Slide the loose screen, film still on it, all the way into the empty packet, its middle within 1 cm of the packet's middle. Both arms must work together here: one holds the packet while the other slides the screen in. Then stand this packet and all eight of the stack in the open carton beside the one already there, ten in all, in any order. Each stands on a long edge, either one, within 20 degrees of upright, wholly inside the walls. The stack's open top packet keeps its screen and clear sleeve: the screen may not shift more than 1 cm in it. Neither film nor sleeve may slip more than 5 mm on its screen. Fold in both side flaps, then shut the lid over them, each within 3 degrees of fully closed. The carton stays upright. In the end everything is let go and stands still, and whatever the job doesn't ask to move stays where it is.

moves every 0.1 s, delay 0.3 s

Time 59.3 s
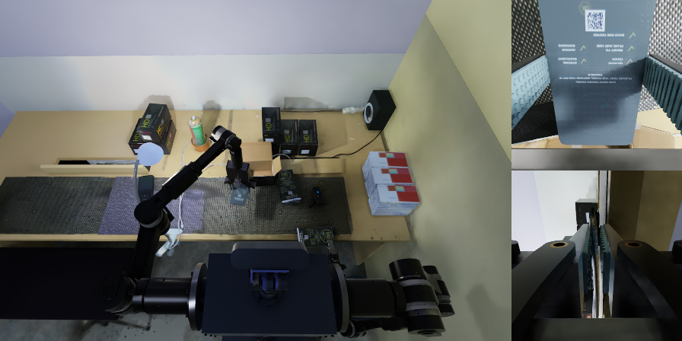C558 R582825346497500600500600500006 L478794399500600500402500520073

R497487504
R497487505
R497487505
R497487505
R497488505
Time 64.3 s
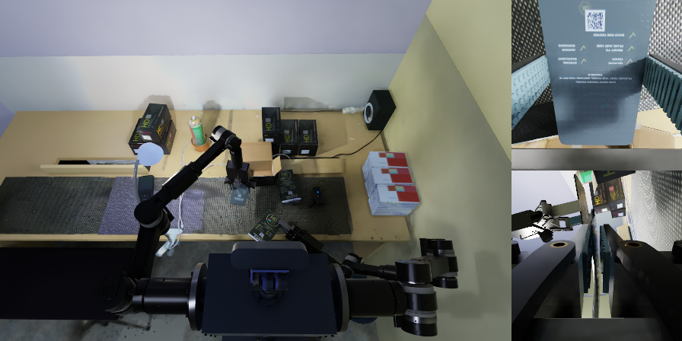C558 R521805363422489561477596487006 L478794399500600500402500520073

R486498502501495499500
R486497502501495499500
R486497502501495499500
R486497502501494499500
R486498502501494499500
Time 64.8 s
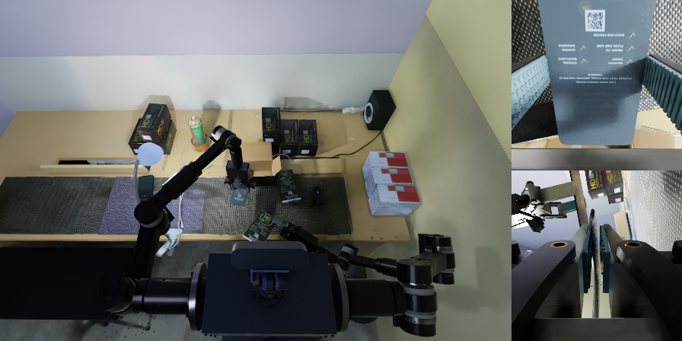C558 R513803364415490552479597485006 L478794399500600500402500520073

R486497502501495498500
R486497501501495498500
R486497501502495498500
R485496501502495498500
R486497501502495498500
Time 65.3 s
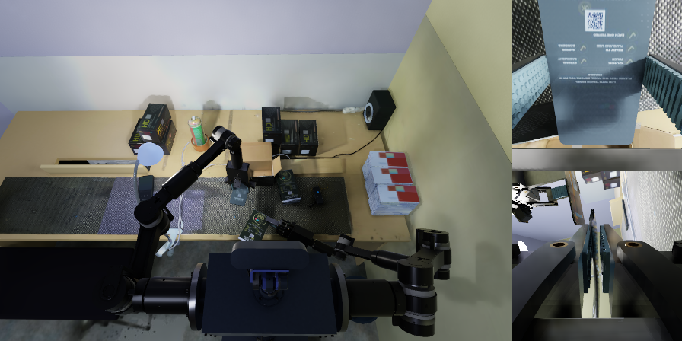C558 R506802365410492543484597485006 L478794399500600500402500520073

R487497500502495498500
R487496500502495498500
R486495500502495498500
R486495500503495498500
R487496500503495498500
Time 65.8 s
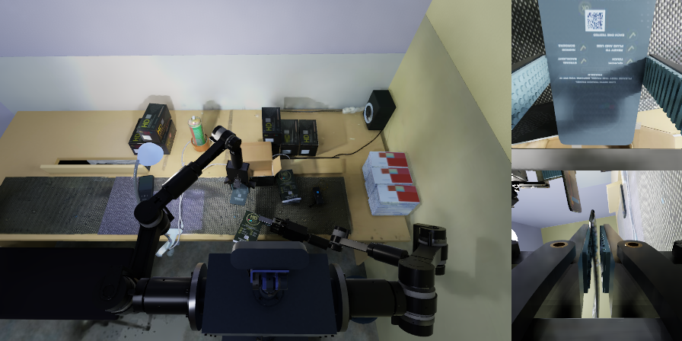C558 R499801365406494535488598486006 L478794399500600500402500520073

R487496500503495498500
R487494499503495498500
R486494498503495498500
R487494499503495498500
R488494499503495498500
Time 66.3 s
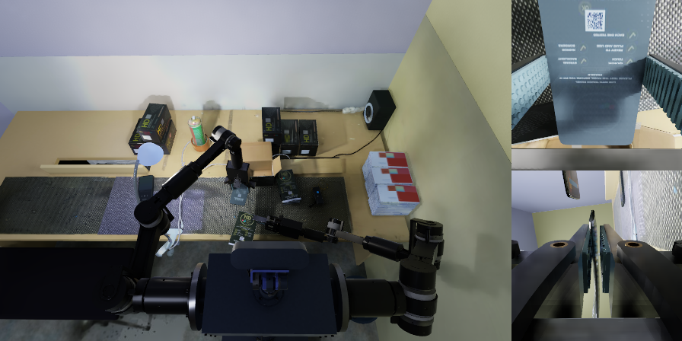C558 R493799365404496527493599490006 L478794399500600500402500520073

R493496500503497498500
R493497499503498499500
R492496499502497499500
R491495498502496499500
R493496499503497499500
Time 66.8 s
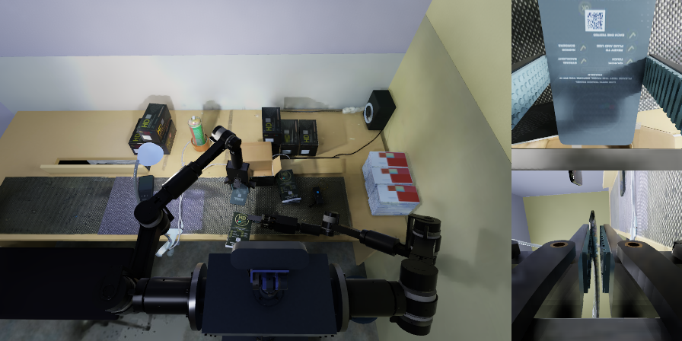C558 R487796365402498519497600494006 L478794399500600500402500520073

R493496499503498499500
R494496499502498499500
R495497499502497499500
R495497499502498499500
R495498499501498499500
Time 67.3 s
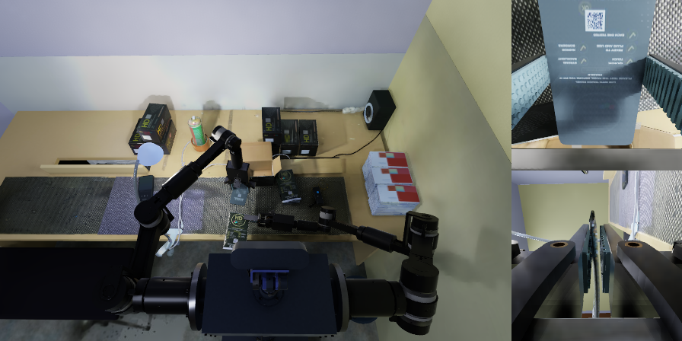C558 R483794364401499514499600498006 L478794399500600500402500520073

R496498500
R498498502
R499500503
R499500503
R499500503
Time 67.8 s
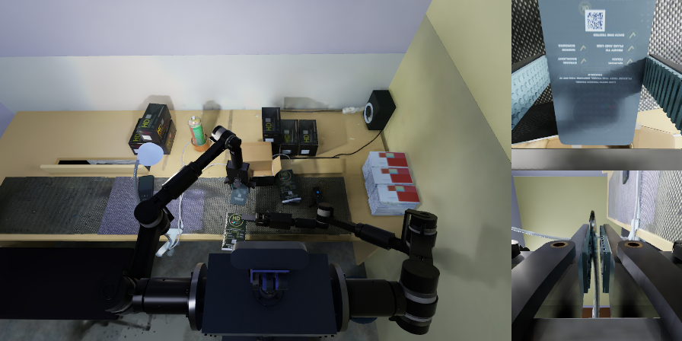C558 R481793364401501511501600500006 L478794399500600500402500520073

R500500503
R500500502
R500500502
R499500502
R499500503
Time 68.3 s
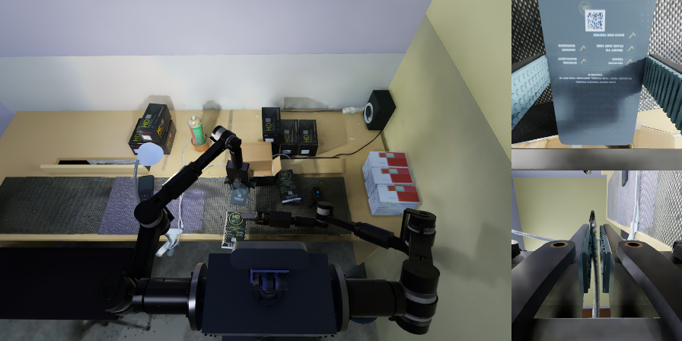C558 R481793366401501511501600500006 L478794399500600500402500520073

R500500502
R500500502
R499499502
R499499503
R500500502
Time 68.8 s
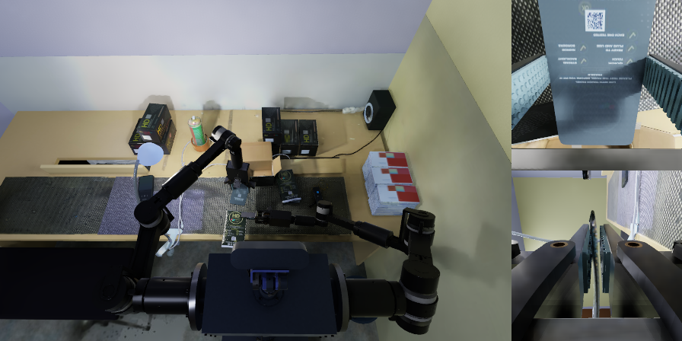C558 R481794367401501511501600500006 L478794399500600500402500520073

R500500502
hold
hold
hold
hold
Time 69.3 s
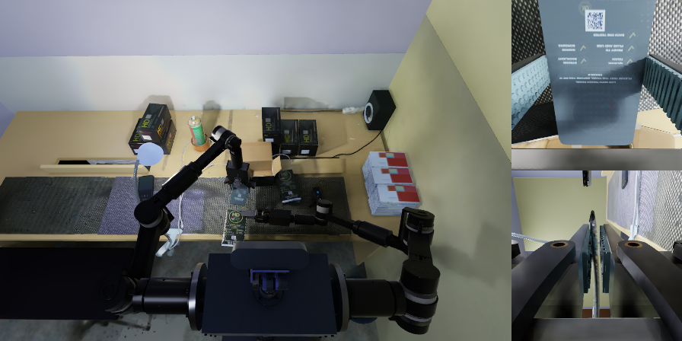C558 R480793368401501511501600500006 L478794399500600500402500520073

L499501499500498500500
L498502497500496500500
L498502497
L499501497
L500500497
L500500497
L500500497
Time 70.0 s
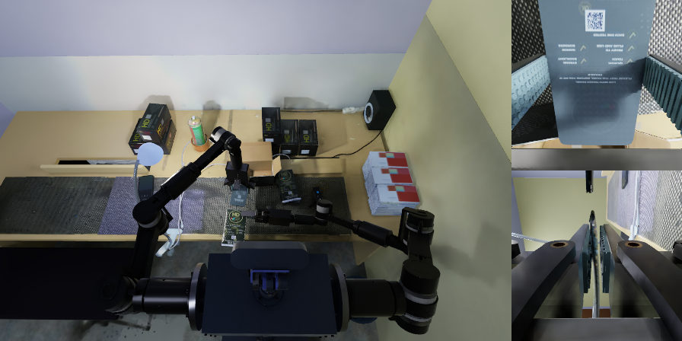C558 R480793368401501511501600500006 L477794398500600500401500517073

L499500498
hold
L500501499
hold
hold
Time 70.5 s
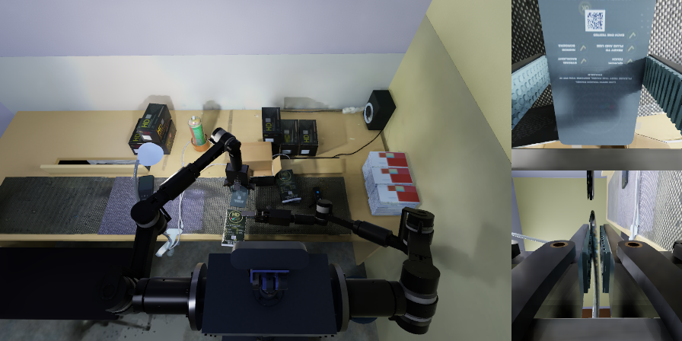C558 R480793368401501511501600500006 L477794397500600500401500517073

L500501499
L500502499
hold
hold
L500501499
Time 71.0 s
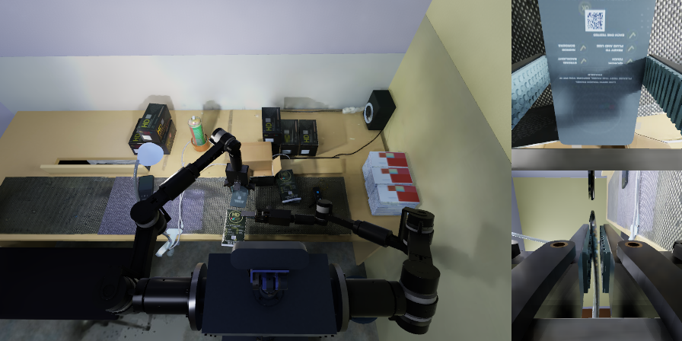C558 R480793368401501511501600500006 L478795396500600500401500517073

L500502499
hold
L500501499
L500501498
L500501498
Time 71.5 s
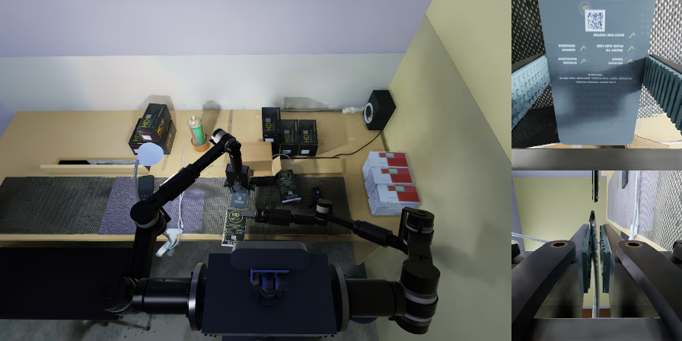C558 R480793368401501511501600500006 L478795396500600500401500517073

L499500498
L499500497
L500500497
L500500498
L500500498
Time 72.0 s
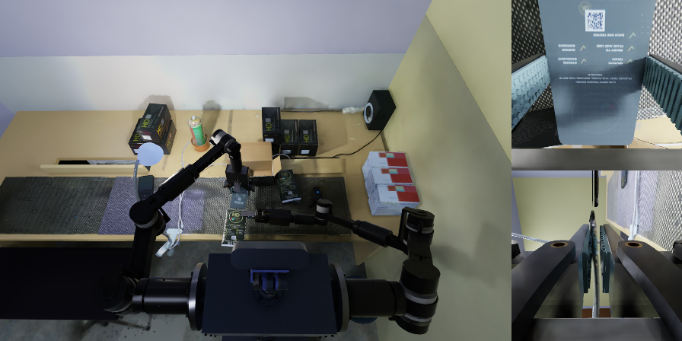C558 R480794368401501511501600500006 L477796395500600500401500517073

hold
L500501498
L500501497
L500500497
L500500497
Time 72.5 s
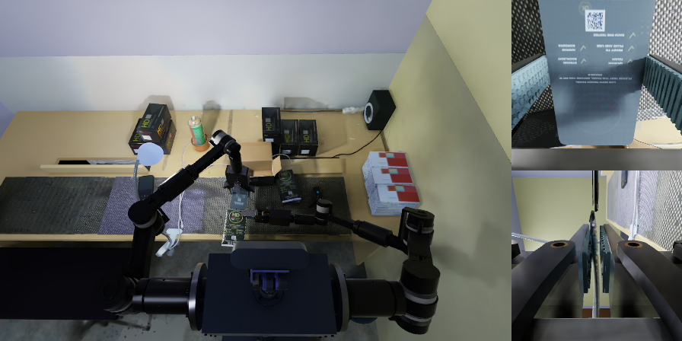C558 R480794368401501511501600500006 L478796394501600500401500517073

L500500498
hold
hold
hold
hold
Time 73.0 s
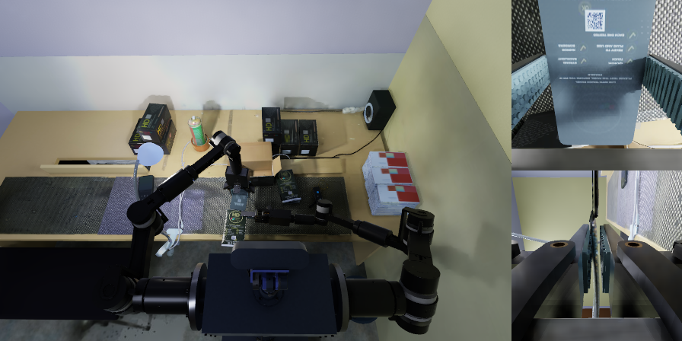C558 R480794368401501511501600500006 L478796393501600500401501517073

L498500496500498500500
L497499494500496500500
L496499494500496500500
L496499494500496500500
L496499493500496500500
L496500493500496500500
L497500495
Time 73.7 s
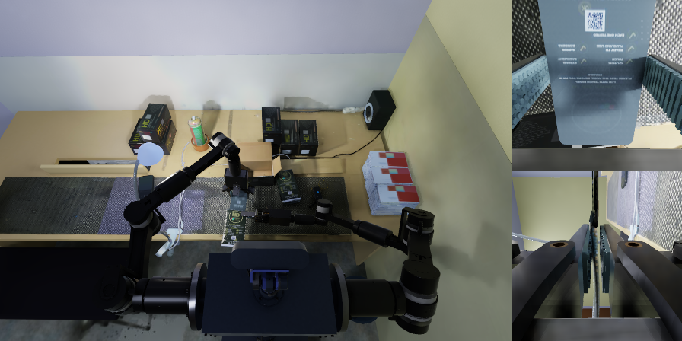C558 R480794368401501511501600500006 L476796391500600500401500511073

L499500496
L500500495
L500500494
L499500495
L500500497
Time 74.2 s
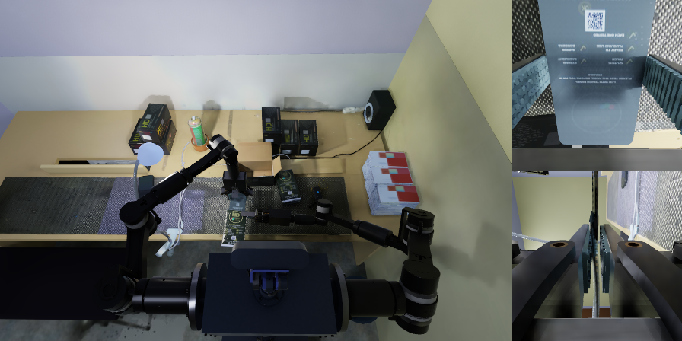C558 R480794368401501511501600500006 L475796388500600500400500507073

L500500497
L500500496
L500500496
L500500497
L500500497
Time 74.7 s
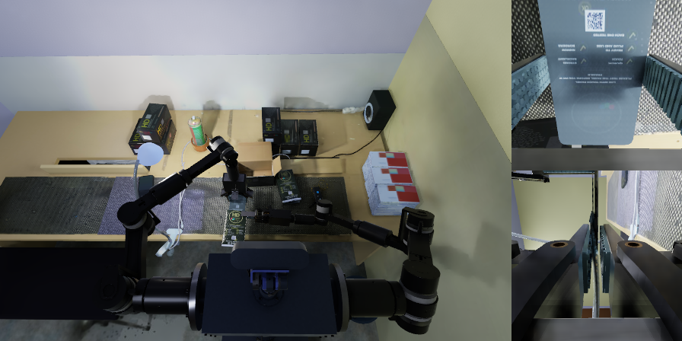C558 R480794368401501511501600500006 L475796386500600500400500507073

L500500497
L500500498
L500500498
L500500497
L500499497
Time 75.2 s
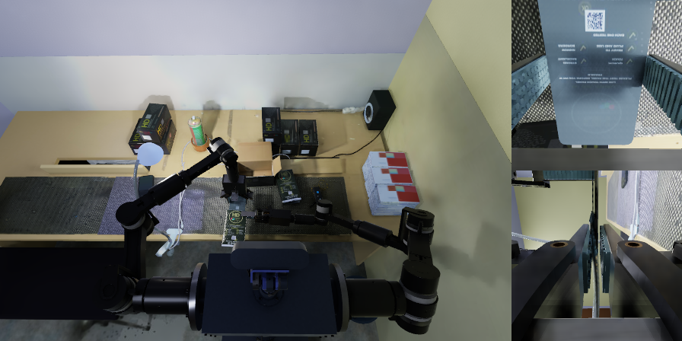C558 R480794368401501511501600500006 L475796384500600500400500507073

L499499498
L499500498
L500500498
L500500497
L500500497
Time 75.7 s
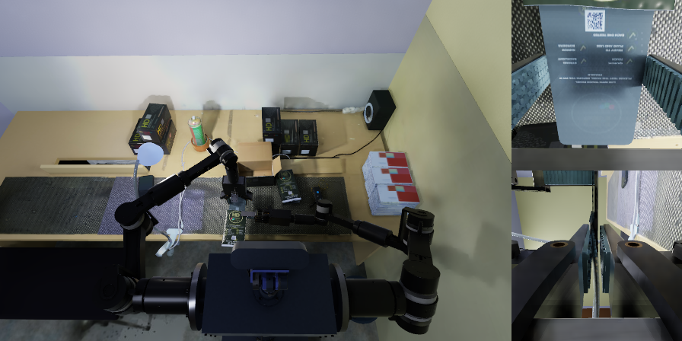C558 R480794368401501511501600500006 L474795383500600500400500507073

hold
hold
hold
hold
hold
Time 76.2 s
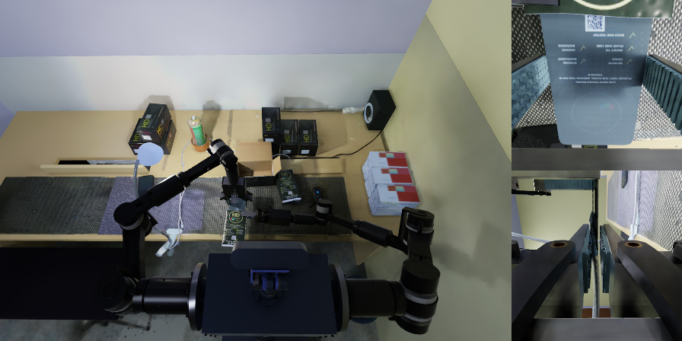C558 R480794368401501511501600500006 L474796382500600500400500507073

L500500500500500500514
L500500500500500500512
L500500500500500500510
L500500500500500500505
hold
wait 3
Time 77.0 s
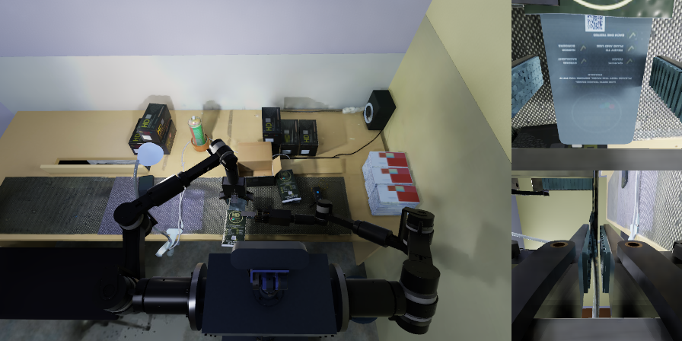C558 R480794368401501511501600500006 L474796382500600500400500507082

hold
L500495500
L500489500
L500489505
L501491508
L501495511
L501498513
L501499511
L501499511
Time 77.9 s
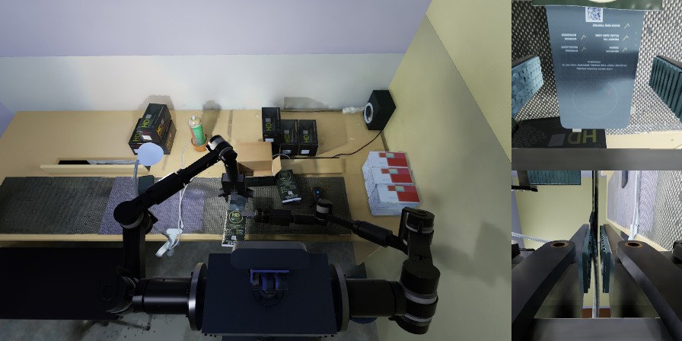C558 R480794368401501511501600500006 L474791385500600500400500507082

L501499513
L501499514
L501500510
L501500510
L501500513
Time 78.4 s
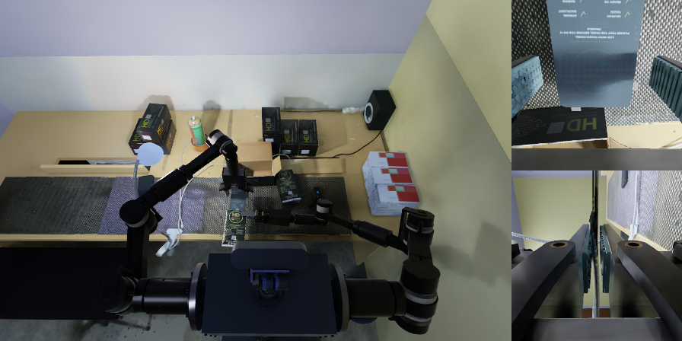C558 R480794368401501511501600500006 L475791391500600500400500507082

L502500513
L502499510
L501499509
L500500509
L501500509
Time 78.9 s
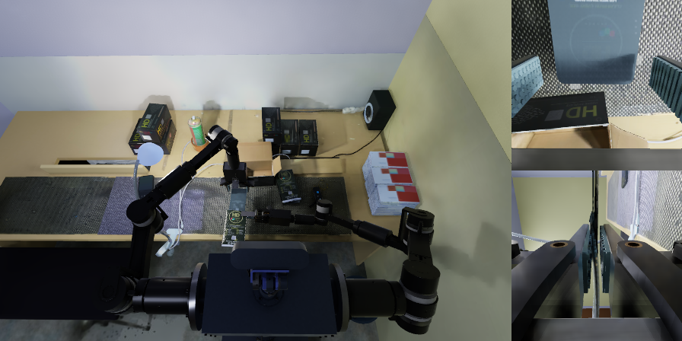C558 R480794368401501511501600500006 L476790397501600500400501507082

L501500508
L501500507
L501500506
L501500505
L500500505
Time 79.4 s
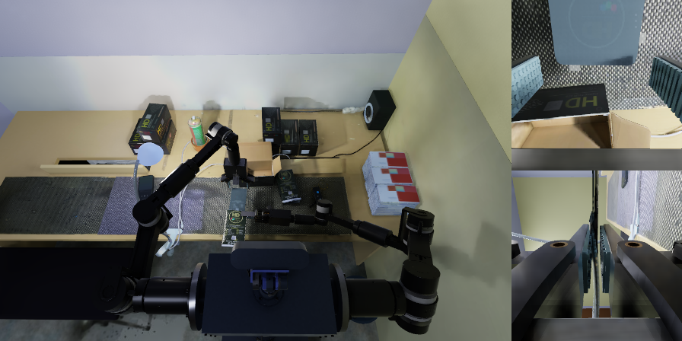C558 R480794368401501511501600500006 L476790402501600500400501507082

L500500505
L501500504
L501500504
L500500503
L500501503
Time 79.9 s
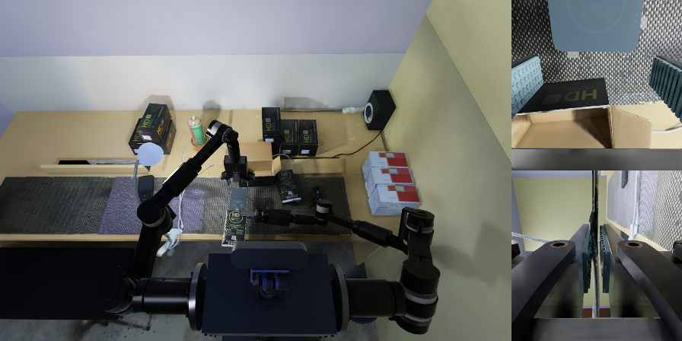C558 R480794368401501511501600500006 L476790404501600500400501507082

L500501503
L500501503
L500501503
L501500502
L501500502
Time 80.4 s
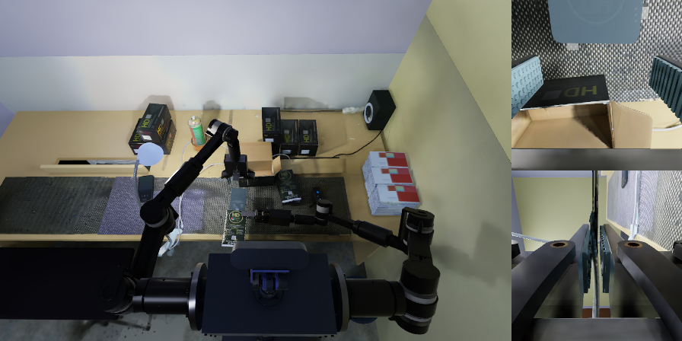C558 R480794368401501511501600500006 L476790406500600500400500507082

L500501502
L500501502
L500501503
L500501503
L501501502
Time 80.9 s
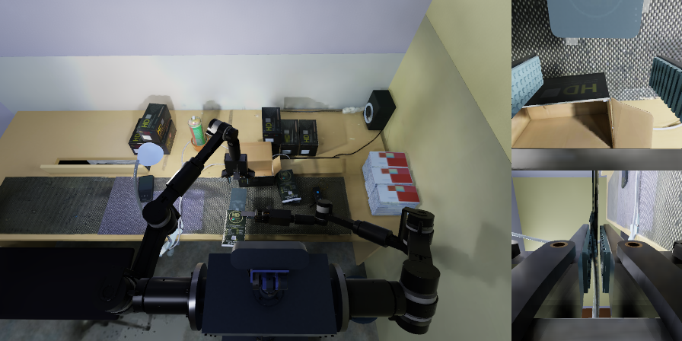C558 R480794368401501511501600500006 L476790407500600500400500507082

L501500502
hold
hold
hold
hold
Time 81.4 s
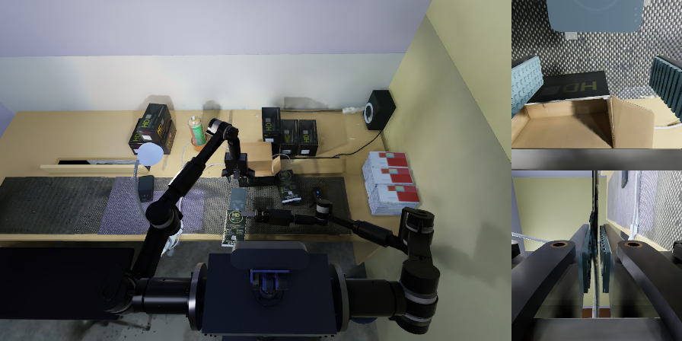C558 R480794368401501511501600500006 L476791408500600500400500507082

hold
L500503501500500500460
L500505501500500500460
L500506500500500500460
L500506500500500500460
L500506500500500500466
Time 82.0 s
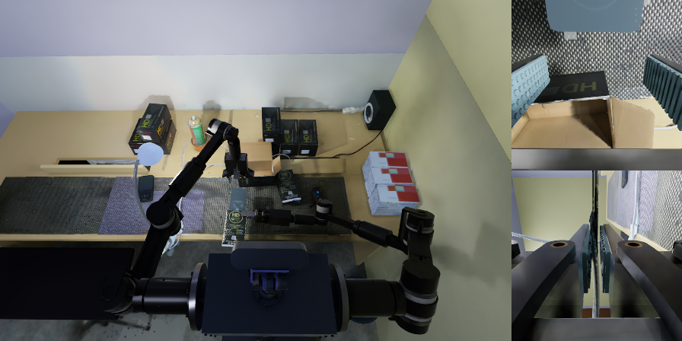C558 R480794368401501511501600500006 L476792408500600500400500507054

L500506499500500500480
L500505497
L499504496
L499502494
L499501493
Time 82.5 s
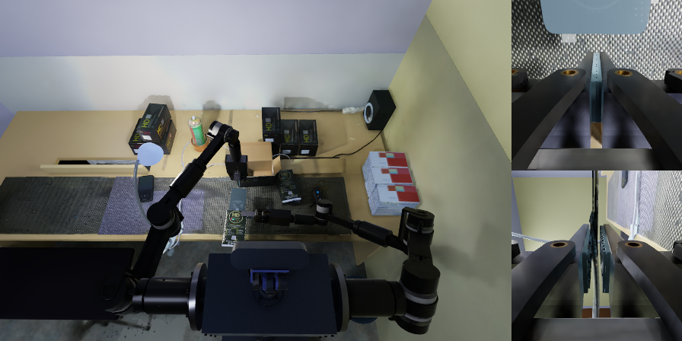C558 R480794368401501511501600500006 L476795407500600500400500507000

L499500490
L499500487
L498500492
L498500492
L499500488
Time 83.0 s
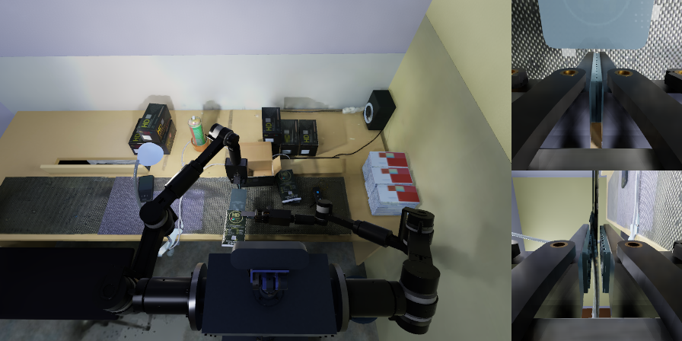C558 R480794368401501511501600500006 L476795403500600501400500507000

L499500491
L499500491
L499500487
L499500490
L499500491
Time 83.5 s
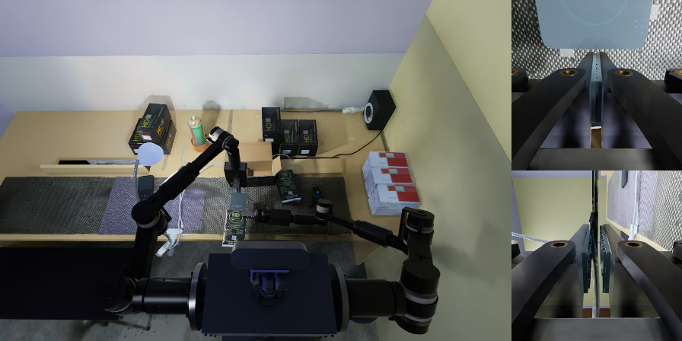C558 R480794368401501511501600500006 L476795398500600501400500507000

L499500488
L499500491
L499500492
L499500490
L499500490
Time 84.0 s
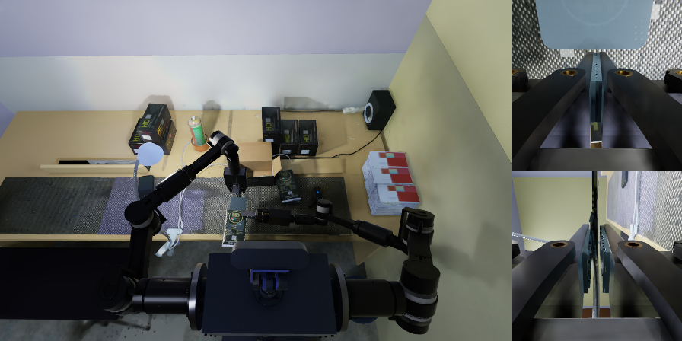C558 R480794368401501511501600500006 L475795393500600501400500507000

L499500491
L499500492
L499500492
L500500493
L500500496
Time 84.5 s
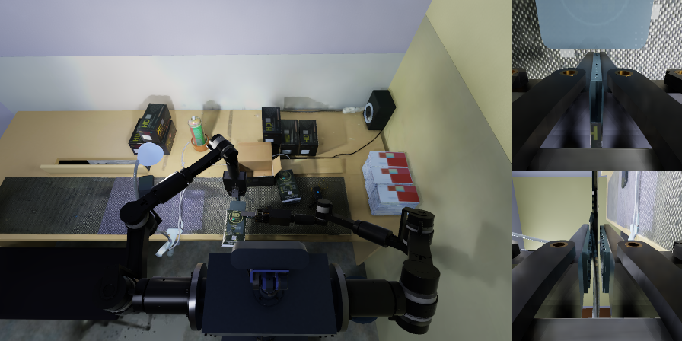C558 R480794368401501511501600500006 L475796388500600500400500507000

L500500496
L500499495
L499500495
L499500496
L500500496
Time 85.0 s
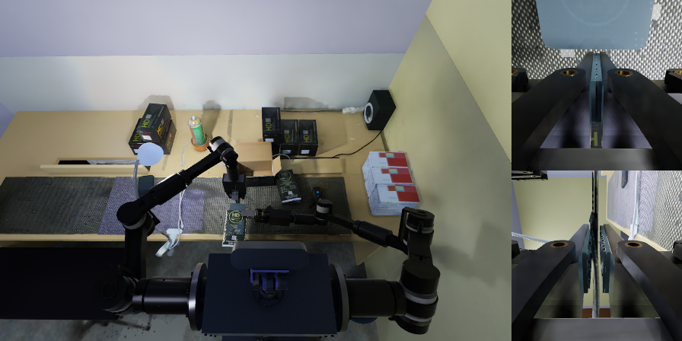C558 R480794368401501511501600500006 L475796385500600500400500507000

L500500496
L500500497
L500500498
L500500498
L500500497
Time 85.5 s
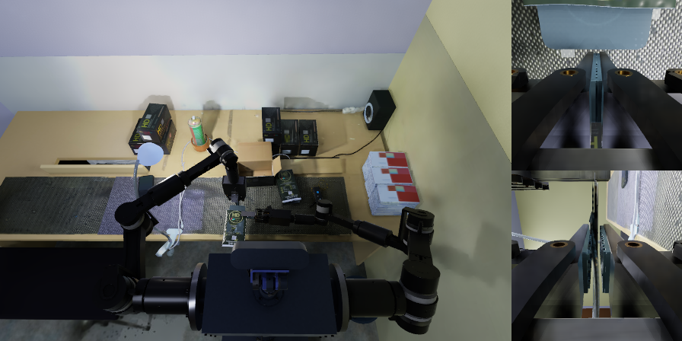C558 R480794368401501511501600500006 L475796383500600500400500507000

L500500497
L500500498
L499500498
L500500498
L500500498
